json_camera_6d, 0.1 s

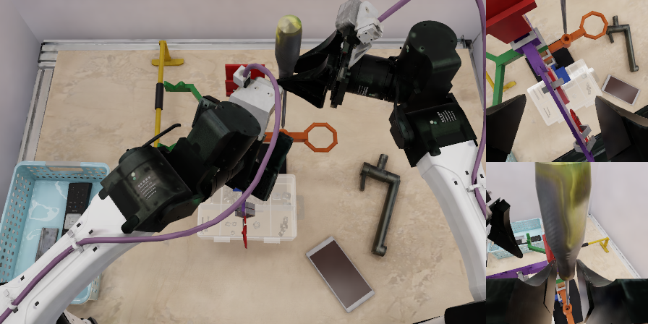R 68 -134 679, -96 -25 16, 29 -88 37, 25. L 4 -13 706, 40 -34 85, 86 46 -22, 88. Camera 983, -2 -40 -92
{"right": {"position": [0.068, -0.134, 0.679], "rotation": [-0.044, -0.400, -0.915, 0.293, -0.881, 0.371], "gripper": 0.025}, "left": {"position": [0.004, -0.013, 0.706], "rotation": [0.317, -0.819, -0.479, 0.860, 0.461, -0.220], "gripper": 0.088}}

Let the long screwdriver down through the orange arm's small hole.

{"right": {"position": [0.069, -0.133, 0.682], "rotation": [-0.046, -0.407, -0.912, 0.296, -0.878, 0.377], "gripper": 0.000}, "left": {"position": [0.004, -0.013, 0.706], "rotation": [0.317, -0.819, -0.479, 0.860, 0.461, -0.219], "gripper": 0.089}}
